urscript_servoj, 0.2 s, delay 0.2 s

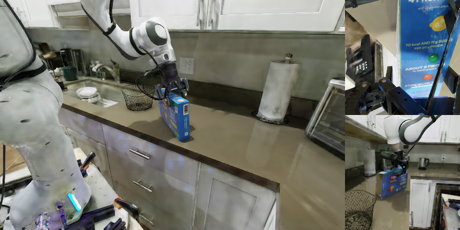R joints -22 -9 27 -137 -25 123 130, 464 -38 154, -2 -42 -91, 95 -30 12, 70. Camera -19 -499 430, 63 64 -44, 72 -70 2
servoj([-0.3753, -0.1562, 0.4793, -2.3859, -0.4295, 2.1460, 2.2768])
rq_move(51)

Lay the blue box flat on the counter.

servoj([-0.3755, -0.1715, 0.4723, -2.4118, -0.4271, 2.1726, 2.2687])
rq_move(145)
